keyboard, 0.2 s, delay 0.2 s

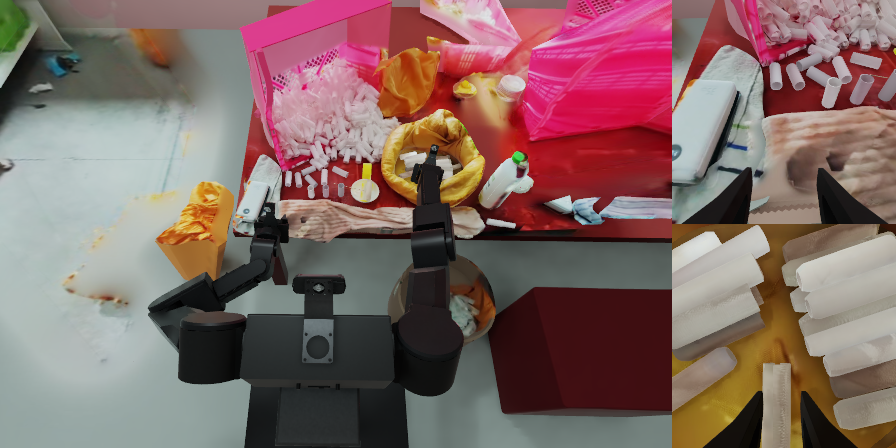R 330 1162 832, 15 85 51, 96 0 -28, 23. L -179 1069 612, 9 47 88, 99 0 -10, 40. Camera 1198, 0 88 48, 100 0 0

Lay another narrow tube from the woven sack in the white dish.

R> a3 z4
